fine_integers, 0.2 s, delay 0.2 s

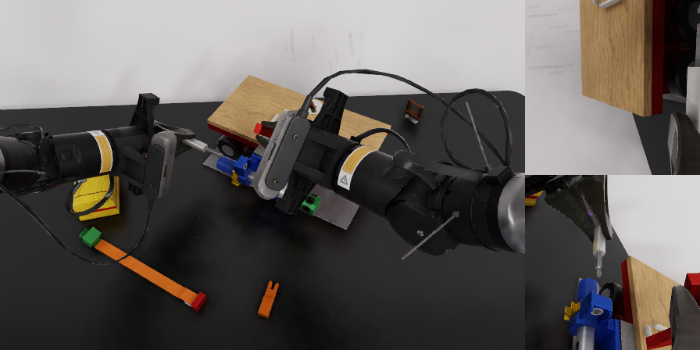R 387 19 181, 71 64 -29, 64 -42 65, 11. L 458 146 98, 59 -65 -48, -41 26 -87, 12. Camera 14 19 567, 62 2 -78, -1 -100 -3
38709,1916,18091,18675,16935,18611,1128,45833,14607,9794,-10393,22338,-13987,1152

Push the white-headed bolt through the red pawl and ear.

38877,6422,18189,17068,17503,19981,0,45813,14603,9824,-10397,22327,-14000,0
